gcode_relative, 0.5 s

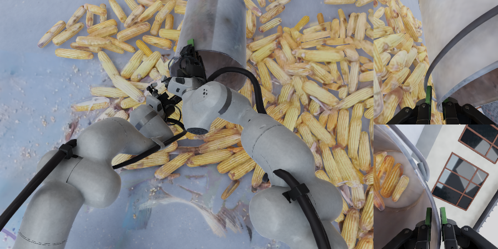R 856 17 475, 99 16 3, -11 50 86, 13. L 841 28 217, 80 -59 -9, -22 -43 88, 13. Camera 75 -60 1332, 47 6 -88, 12 -99 0

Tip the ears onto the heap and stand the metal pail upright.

T1 G91 G1 X-9.4 Y0.3 Z1.5 A-1.3 B-9.5 C-1.4 S0.5
T2 G91 G1 X35.3 Y-2.6 Z14.1 A-2.5 B-11.3 C3.0 S0.0
